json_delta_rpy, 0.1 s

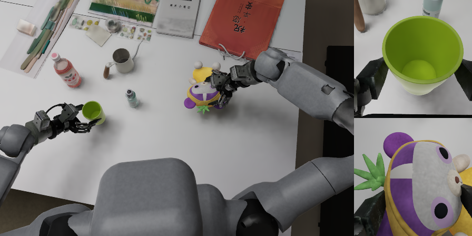R 452 -176 123, 7 59 -81, 98 12 18, 83. L 415 251 104, 48 -62 -62, -80 -61 -1, 70. Camera 22 -45 1159, 31 -1 -95, -7 -100 -1

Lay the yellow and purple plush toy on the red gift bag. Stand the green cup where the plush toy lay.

{"right": {"position": {"x": 25.0, "y": -14.2, "z": -0.2}, "rotation": {"roll": 0.0, "pitch": -0.2, "yaw": -5.5}, "grip": 0.48}, "left": {"position": {"x": -4.6, "y": -26.1, "z": -0.3}, "rotation": {"roll": 0.2, "pitch": 0.1, "yaw": -1.8}, "grip": 0.32}}
